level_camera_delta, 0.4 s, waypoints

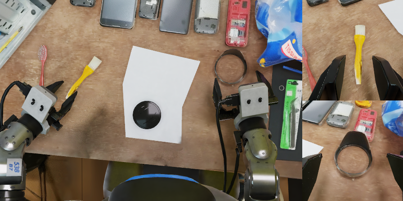R 144 813 65, -16 50 85, 98 1 18, 81. L -213 832 45, 50 57 66, 80 -1 -60, 34. Camera 878, -4 100 3, 100 4 0

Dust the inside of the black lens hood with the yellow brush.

R497556526500500500501 L505541507500501499501
